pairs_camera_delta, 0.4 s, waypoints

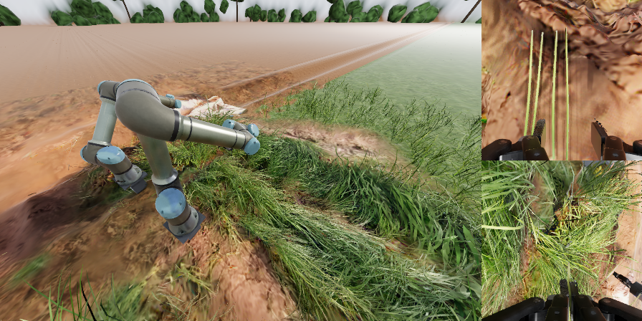R -145 -106 974, -69 17 70, -57 -73 -38, 3. L -772 -363 1507, -32 79 52, -52 -61 60, 49. Camera 969, 0 -70 -71

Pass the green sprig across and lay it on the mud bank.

R: position x=-20 y=-10 z=-3 rotation rx=+0.0 ry=-1.5 rz=+0.7 grip=-3 | L: position x=+0 y=+0 z=+0 grip=+1
